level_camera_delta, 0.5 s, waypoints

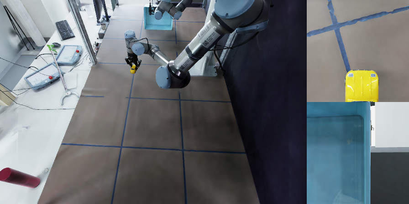R 62 777 1798, 5 17 98, 1 -99 17, 87. L -162 935 1026, 1 100 0, 95 -1 -32, 43. Camera 1012, 0 81 58, 100 0 0

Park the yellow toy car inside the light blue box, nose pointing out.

R500500500500500500501 L503495506501508501460
